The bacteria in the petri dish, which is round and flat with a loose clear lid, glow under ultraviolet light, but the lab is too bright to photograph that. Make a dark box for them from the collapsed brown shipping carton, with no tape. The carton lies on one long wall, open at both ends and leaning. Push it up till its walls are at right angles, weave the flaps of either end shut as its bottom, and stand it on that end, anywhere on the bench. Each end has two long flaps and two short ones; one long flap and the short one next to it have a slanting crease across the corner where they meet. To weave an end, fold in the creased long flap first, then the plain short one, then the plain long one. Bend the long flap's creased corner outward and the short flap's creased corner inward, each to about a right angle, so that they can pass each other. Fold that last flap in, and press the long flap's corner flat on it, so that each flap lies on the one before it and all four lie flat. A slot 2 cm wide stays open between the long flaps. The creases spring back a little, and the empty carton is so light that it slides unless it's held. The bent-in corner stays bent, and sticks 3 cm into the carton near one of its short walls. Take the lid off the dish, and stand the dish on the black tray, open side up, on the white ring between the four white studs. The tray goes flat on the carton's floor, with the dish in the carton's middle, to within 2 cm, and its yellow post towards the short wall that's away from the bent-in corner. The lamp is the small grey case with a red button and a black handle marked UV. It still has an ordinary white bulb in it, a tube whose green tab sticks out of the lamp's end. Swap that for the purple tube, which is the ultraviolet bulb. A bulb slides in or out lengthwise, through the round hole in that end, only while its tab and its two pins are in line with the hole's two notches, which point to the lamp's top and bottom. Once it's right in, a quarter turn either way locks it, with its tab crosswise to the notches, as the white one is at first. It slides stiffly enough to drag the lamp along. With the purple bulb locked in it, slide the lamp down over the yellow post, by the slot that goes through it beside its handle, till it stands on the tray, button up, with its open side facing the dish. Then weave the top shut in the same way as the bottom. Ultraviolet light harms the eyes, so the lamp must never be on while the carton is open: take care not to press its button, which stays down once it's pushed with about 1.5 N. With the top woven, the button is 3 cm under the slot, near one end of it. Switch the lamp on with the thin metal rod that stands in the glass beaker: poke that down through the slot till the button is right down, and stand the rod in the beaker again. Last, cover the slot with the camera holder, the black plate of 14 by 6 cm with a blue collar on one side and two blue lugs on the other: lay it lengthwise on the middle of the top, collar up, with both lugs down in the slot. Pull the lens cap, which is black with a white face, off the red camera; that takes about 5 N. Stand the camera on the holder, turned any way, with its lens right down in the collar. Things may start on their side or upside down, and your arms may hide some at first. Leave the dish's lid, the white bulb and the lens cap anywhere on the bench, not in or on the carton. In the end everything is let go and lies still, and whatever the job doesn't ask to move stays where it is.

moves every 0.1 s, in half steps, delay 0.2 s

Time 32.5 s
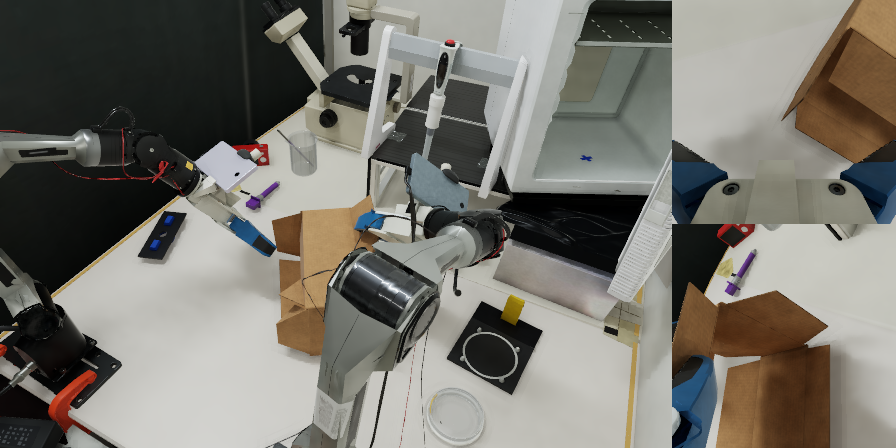C544 R509666420449553568576564507002 L458684434557580518555479419000

L501514537488502508500
L512516535487500510500
L525514531487500512500
L530514527487500512500
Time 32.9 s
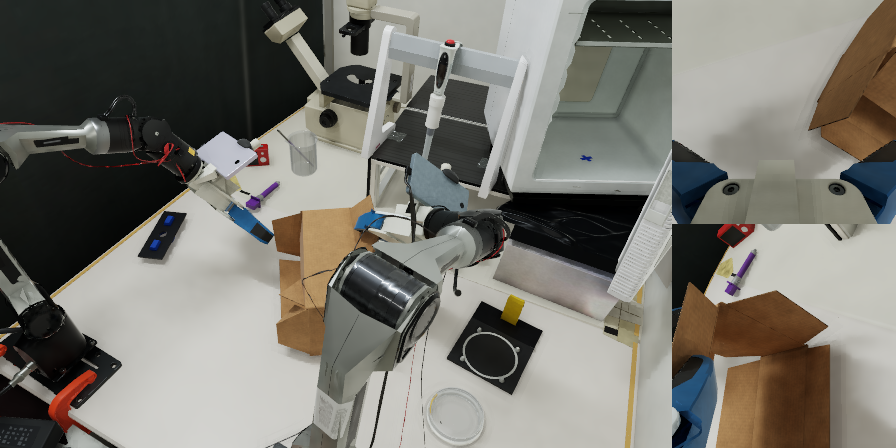C544 R509666420449553568576564507002 L457685443555582516556478420000

L516514515490500509500
L515514506490500509500
L516512504490500509500
L518510505490500509500
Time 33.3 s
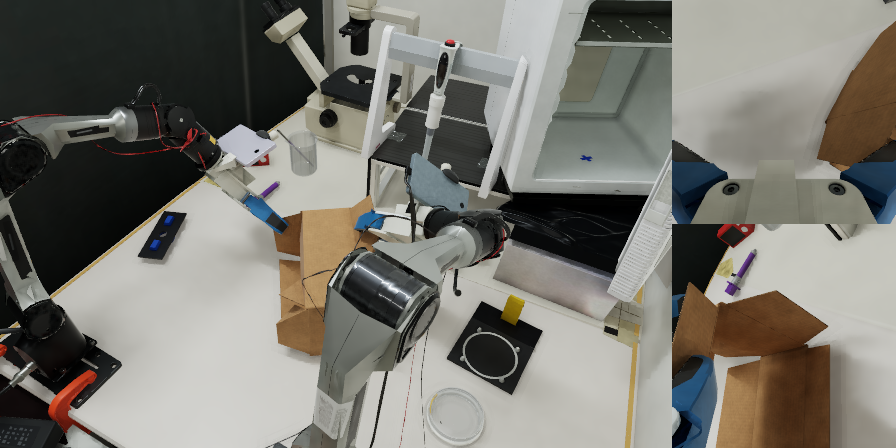C544 R509666420449553568576564507002 L462686449552584512557476421000

L513510499493502508500
L511510494491502507500
L508508490490502509500
L508508490490500509500
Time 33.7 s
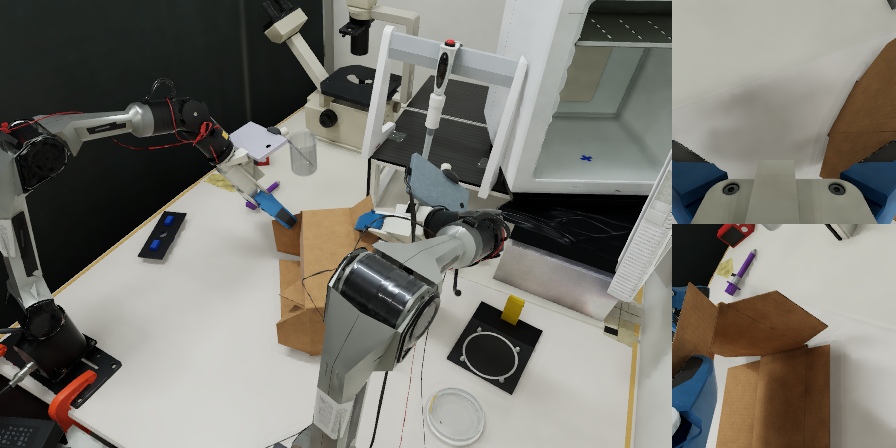C544 R509666420449553568576564507002 L466687453551586510558475422000

L506508490492500510500
L506508490492500510500
L504508489492500510500
L499508487493502508500
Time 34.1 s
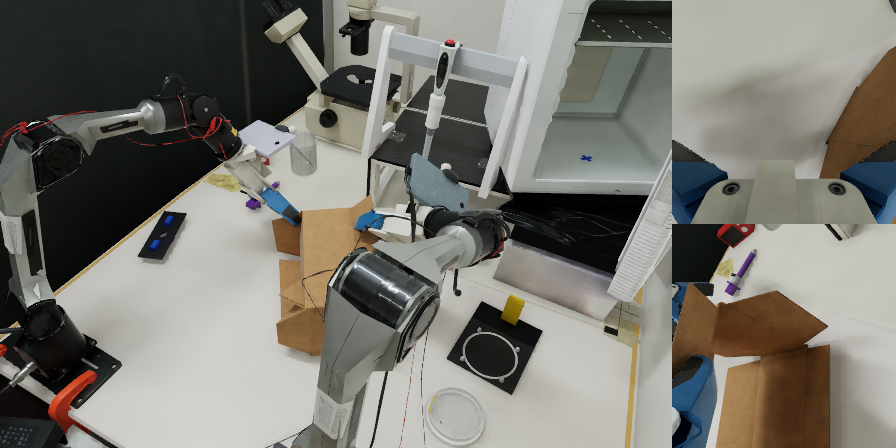C544 R509666420449553568576564507002 L469687454549587508559474423000

L496508483493502506500
L494506483495502507500
L493506484496502505500
L493504484496502505500
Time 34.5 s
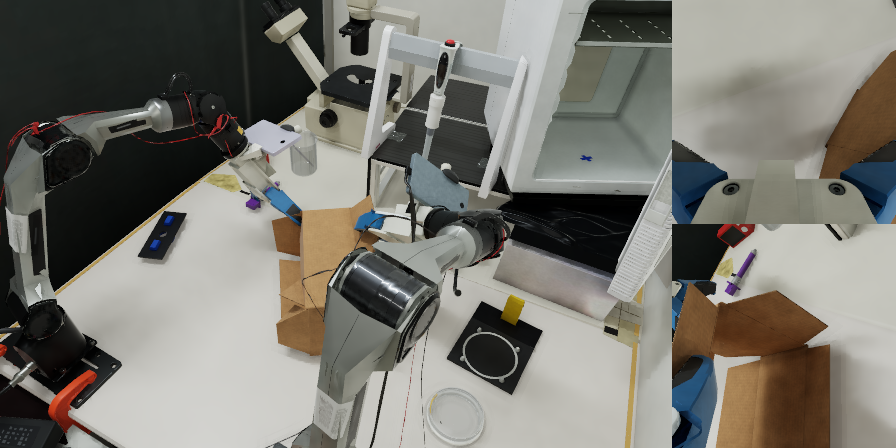C544 R509666420449553568576564507002 L470688454547588507560474424000

L491506484496502505500
L492506486
L495504492
L498502495
